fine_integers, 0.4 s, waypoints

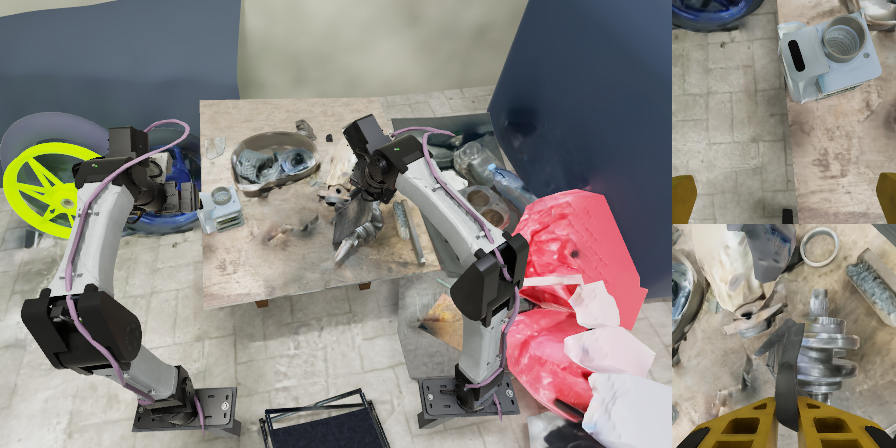R 420 -110 239, 52 0 -86, -49 -82 -29, 8. L 384 344 234, 45 4 -89, 8 -100 0, 91. Camera -130 0 903, 56 -3 -83, -4 -100 1
42007,-11023,23888,-27516,8563,-7664,835,38438,34368,23390,-30369,-1260,-7197,9053

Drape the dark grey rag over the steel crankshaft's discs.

39795,-15932,18888,-28685,8644,-7794,0,38467,34368,23445,-30338,-1314,-7224,9134
